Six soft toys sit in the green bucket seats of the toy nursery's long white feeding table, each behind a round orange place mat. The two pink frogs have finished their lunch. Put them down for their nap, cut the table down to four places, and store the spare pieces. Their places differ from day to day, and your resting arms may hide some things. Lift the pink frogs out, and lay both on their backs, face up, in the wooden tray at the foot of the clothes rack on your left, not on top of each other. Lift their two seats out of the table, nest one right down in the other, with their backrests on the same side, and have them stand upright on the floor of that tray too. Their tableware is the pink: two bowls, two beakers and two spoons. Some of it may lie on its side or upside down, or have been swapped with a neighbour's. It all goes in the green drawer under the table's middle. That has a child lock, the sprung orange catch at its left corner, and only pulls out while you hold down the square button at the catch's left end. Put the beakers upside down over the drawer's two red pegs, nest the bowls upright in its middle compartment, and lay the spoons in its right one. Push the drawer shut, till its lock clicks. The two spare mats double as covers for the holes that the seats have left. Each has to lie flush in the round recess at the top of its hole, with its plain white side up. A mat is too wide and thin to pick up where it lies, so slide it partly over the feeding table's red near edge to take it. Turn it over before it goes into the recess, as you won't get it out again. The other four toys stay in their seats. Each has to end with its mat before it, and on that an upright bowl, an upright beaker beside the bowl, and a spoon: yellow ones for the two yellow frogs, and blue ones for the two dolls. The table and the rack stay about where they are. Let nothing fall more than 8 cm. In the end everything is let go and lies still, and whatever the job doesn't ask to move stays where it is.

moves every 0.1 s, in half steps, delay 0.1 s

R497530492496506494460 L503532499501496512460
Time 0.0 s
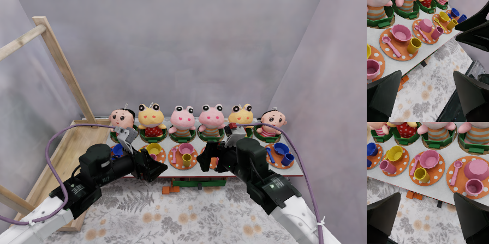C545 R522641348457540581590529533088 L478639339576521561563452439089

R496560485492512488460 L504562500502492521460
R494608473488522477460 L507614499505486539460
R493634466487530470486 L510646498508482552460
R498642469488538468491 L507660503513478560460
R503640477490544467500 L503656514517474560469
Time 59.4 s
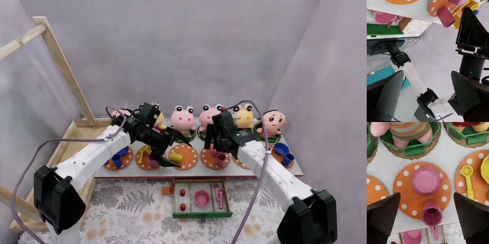C545 R541661373513571569599499483088 L500646349575567502546446571081

L493452477484500486500
L492454479488502488500
L491456481490502489500
L491456481490502487500
L492458483494502489500
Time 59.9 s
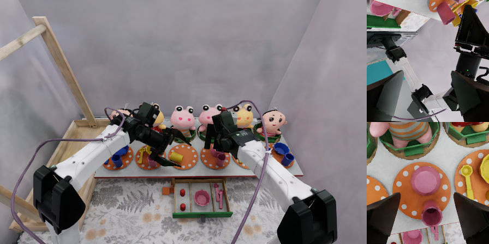C545 R541661373513571569598499483088 L500645348576565499543450575081

L495464487498502490500
L499472488501502494500
L501484494
hold
L501506503
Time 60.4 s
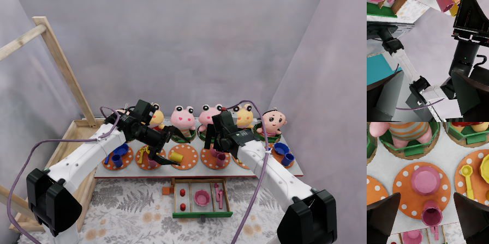C545 R541661373513571569598499483088 L500639346579561498541449576081

L501508503
L501508503
L501508503
L501508503
L501508503
L501508503
L501508503
L501508503
R499522513 L501508503
R500546526 L501506503
R501564529 L501506503
R503576523 L501508503
R503574512 L501506503
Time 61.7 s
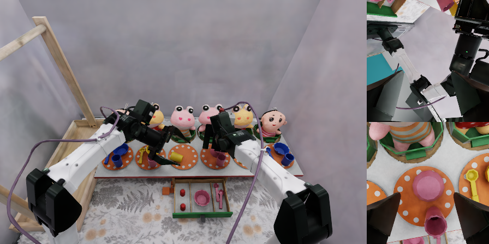C545 R540665376513571569598499483088 L500639346580561498541449576081

R504564511 L501506503
R505542509 L501506503
R507528505 L499506502
R507518503 L499506502
R507516499 L499506502
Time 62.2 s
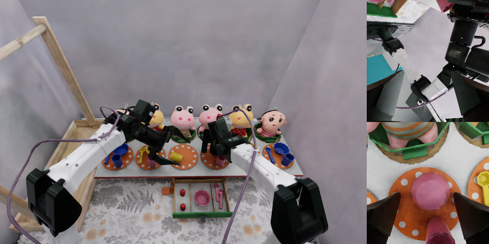C545 R539673378513571569598499483088 L499639346579561498541449576081

R508520497 L501504503
R509518495 L502504501
R506510496
R503506497
R504506495
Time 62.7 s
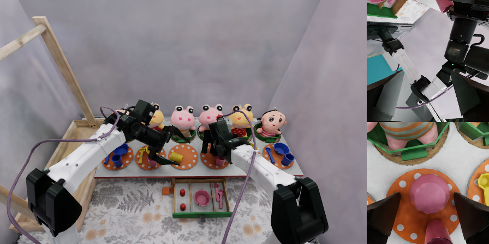C545 R540674378512570570599499483088 L499639346579561498541449576081

R502506495
R502506495
R502506495
R502506495
R502506495
R502506495
R502506495
R502506495
R502506495497500501460
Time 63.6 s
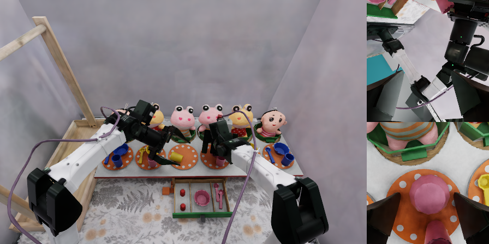C545 R540674378512570570599499484088 L500639347579561498541450576081

R502506495497500501460
R501504494497498501460
R494504493497498501460
R496504494498498499460
R496504494498498499460
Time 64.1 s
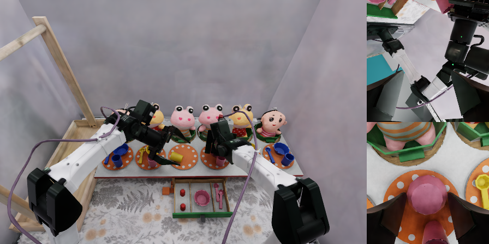C545 R541674378512570570599500483069 L500639347579561498541450576081

R496504494
R498504495
R498504495
R500504496
R500504496
R500504496
R500504496
R500504496
R502504496
R502504496
hold
R499472502 L498500499500500500507
R499442506 L500500500500500500507
R499408508499502502490 L500500500500500500505
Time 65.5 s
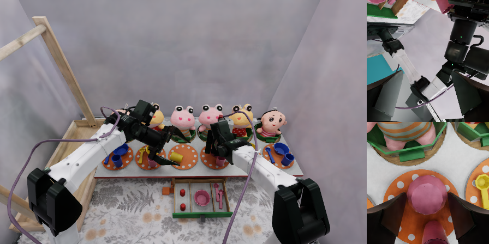C545 R541674377512571569599499484069 L500639347579561498541450576085

R495378517506502507490
R482370521521506522490
R471378511531510538490
R462392492538516558490
R453382482547522573490
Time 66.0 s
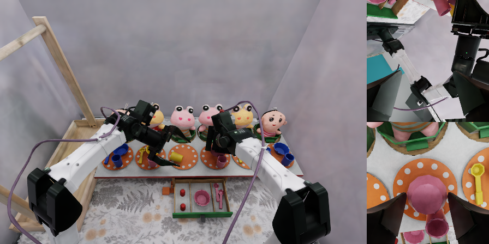C545 R539665372507577563599504485068 L500640346579561498541450576088

R448380484551522577490
R445378500554522576490
R443384510553522573490
R445390515552520571490
R440388507553520578490
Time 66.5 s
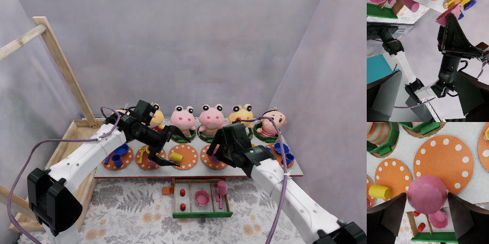C545 R534660361490570571588539474068 L500640346579561498541450576088

R435382498559522585490
R435376498559522585490
R438372501560522583490
R444368508559522580490
R451374507558524582490
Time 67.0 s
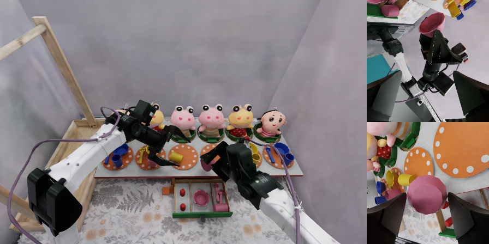C545 R524658352474554580565571473068 L500640346579561498541450576088

R453376497558528587490
R452374490561530595490
R458372490560530592490
R470366498557532588490
R487358510551532579490
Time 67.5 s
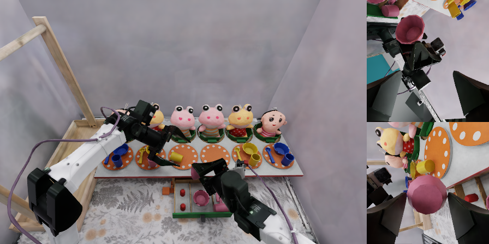C545 R514661343466532588535592480068 L500640347579561498541450576088

R496358514547528571490
R504368517540524557490
R507384518535520546490
R508392517530516535490
R509398515526512531490
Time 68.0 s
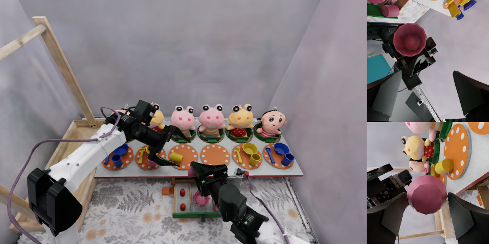C545 R511655343470515594514598489068 L500640347579561498541450576088

R508406512525510528490
R506410511524508526490
R505412509522508525490
R501422507519506521490
R500432504516502518490
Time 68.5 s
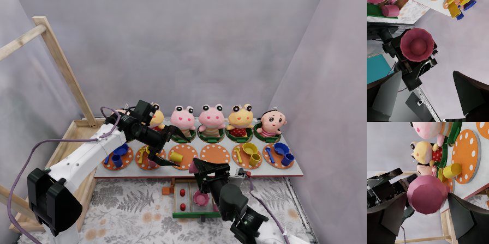C545 R513651344473509596508599493068 L500640347579561498541450576088

R497444503513500515490
R498464499509498508490
R498486499
hold
R498506499
